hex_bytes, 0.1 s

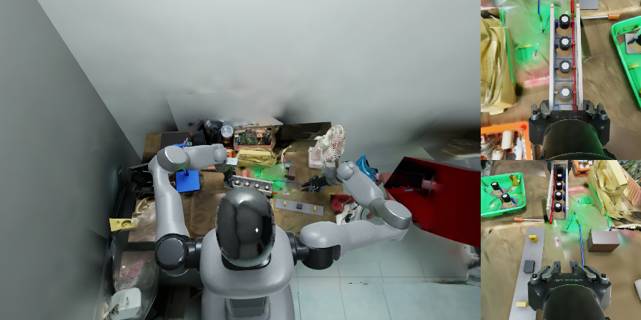R 307 1447 638, -58 81 9, 18 1 98, 20. L -67 1477 692, 25 97 -5, -20 0 -98, 65. Camera 1502, -2 87 49, 100 2 0

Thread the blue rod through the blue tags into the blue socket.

76983A7A9800800800CBE800800800800800800C3F
